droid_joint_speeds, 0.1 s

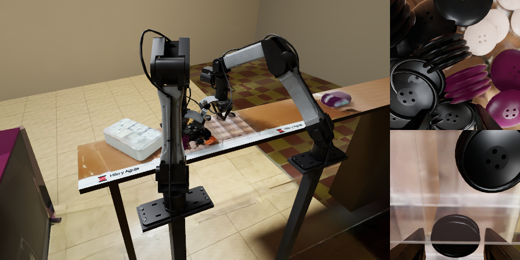R joints 25 133 107 -65 0 -65, 398 -87 20, -2 -1 -100, 100 0 -2, 48. L joints -23 109 72 -54 0 102, 311 144 38, 0 0 -100, -83 56 0, 35. Camera -449 403 578, 77 -33 -55, -39 -92 0

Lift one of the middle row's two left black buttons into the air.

[0.00, 0.01, 0.02, 0.00, 0.00, 0.00, 0.51, 0.01, -0.01, 0.00, 0.00, 0.00, 0.01, 0.71]
